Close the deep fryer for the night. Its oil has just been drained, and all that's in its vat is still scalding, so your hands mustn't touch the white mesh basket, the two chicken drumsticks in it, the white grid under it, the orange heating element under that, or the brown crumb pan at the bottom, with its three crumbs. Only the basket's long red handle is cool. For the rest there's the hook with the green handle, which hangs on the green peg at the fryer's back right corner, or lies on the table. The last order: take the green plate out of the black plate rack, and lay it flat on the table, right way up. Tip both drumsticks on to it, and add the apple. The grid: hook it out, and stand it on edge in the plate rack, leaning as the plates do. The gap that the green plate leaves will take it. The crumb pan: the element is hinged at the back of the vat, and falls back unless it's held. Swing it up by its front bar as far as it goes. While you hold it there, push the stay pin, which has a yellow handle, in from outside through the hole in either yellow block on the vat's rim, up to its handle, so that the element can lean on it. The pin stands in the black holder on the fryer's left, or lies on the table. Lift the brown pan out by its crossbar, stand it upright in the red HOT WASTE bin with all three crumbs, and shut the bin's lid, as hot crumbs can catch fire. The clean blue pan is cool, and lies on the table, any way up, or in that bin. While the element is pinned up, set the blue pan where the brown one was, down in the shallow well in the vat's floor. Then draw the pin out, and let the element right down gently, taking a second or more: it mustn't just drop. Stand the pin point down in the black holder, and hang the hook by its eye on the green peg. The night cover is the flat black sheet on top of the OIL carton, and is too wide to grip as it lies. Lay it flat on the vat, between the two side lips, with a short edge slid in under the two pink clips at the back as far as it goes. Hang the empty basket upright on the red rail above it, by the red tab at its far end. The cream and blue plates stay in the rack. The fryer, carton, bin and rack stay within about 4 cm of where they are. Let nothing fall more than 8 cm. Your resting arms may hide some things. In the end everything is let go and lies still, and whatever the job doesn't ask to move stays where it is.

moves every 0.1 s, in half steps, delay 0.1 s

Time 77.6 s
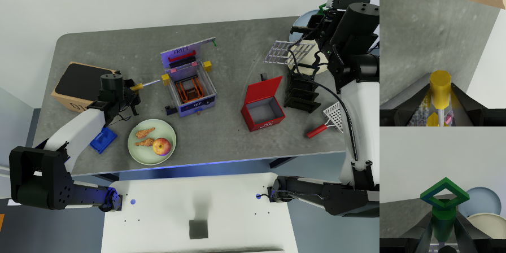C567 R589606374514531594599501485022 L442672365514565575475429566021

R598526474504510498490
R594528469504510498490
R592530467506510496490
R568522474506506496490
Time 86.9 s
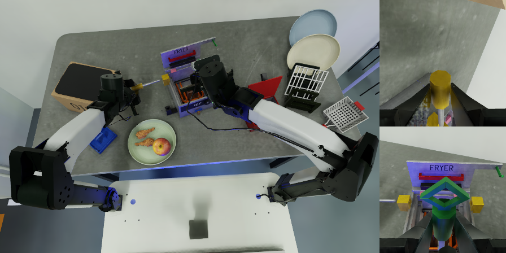C567 R500641357468549581593500537022 L442672365514565575475429566021

R506498504
R504500502
R504500502
R504500502
R504500502
R504500502
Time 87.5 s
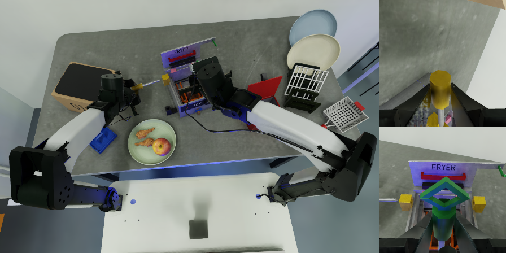C567 R500640357468548582593500536022 L442672365514565575475429566021

hold
hold
hold
hold
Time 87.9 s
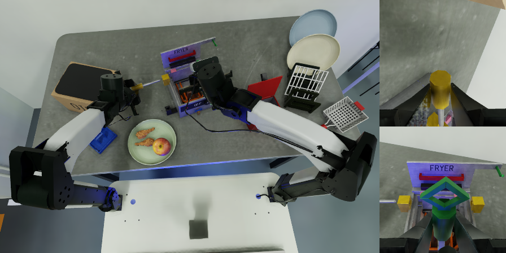C567 R501640357469548582594500535022 L442672365514565575475429566021

R500512500
R500524500
R500540498
R498548500
R498548502
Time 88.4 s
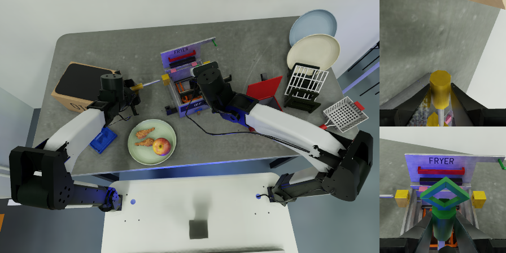C567 R501648357470549582594499535022 L442672365514565575475429566021

R498546502
R498542502
R498540502
R500536502
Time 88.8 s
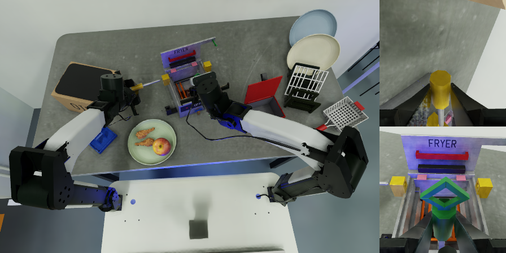C567 R501657357470549582594499535022 L442672365514565575475429566021

R500534502
R500530502
R498530502
R498522502
